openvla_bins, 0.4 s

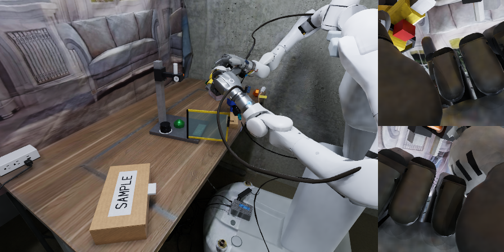R 139 -242 925, -75 66 -5, 61 72 32, 69, tips -52 -122 237, -51 -209 237, -13 -141 136, 7 -140 130, 21 -146 122. L 122 -178 837, -41 1 91, -64 -72 -28, 43, tips -63 144 220, -63 197 221, -25 149 130, -6 151 126, 10 156 118. Camera 546, 0 -86 -51

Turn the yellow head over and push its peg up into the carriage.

128 128 128 128 128 128 170 128 128 128 128 128 128 128 128 128 128 128 128 128 128 128 122 122 142 128 128 127 125 128 128 128 128 128 128 128 128 128 128 128 128 128 128 128
